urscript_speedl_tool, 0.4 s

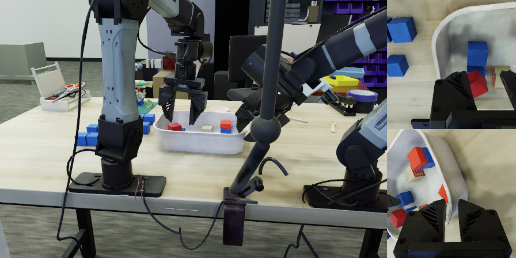R 132 291 731, -25 72 65, 61 64 -47, 17. L -35 276 819, -10 100 -1, 97 9 -22, 48. Camera 349, 0 36 93, 100 0 0

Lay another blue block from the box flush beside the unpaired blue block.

speedl(in_tool([0.000, 0.000, 0.000, 0.00, 0.00, 0.00]), a=5) # right
rq_move(212) # right
speedl(in_tool([0.001, -0.001, 0.008, 0.00, 0.00, -0.01]), a=5) # left
rq_move(126) # left
